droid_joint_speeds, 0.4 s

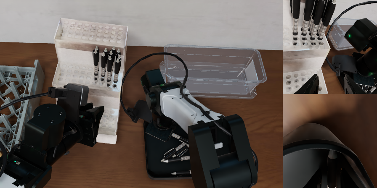R joints 17 127 89 -48 13 -44, 421 -172 19, 12 -19 -97, 85 -48 20, 20. L joints -30 81 45 16 5 -19, 376 25 223, 77 -53 -36, -43 -85 32, 28. Camera 2 -7 879, 53 -10 -84, -4 -100 9

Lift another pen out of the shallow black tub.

[0.00, 0.00, 0.00, 0.00, 0.00, 0.00, 0.79, -1.02, 0.11, -0.58, 0.93, -1.30, -2.09, 0.71]
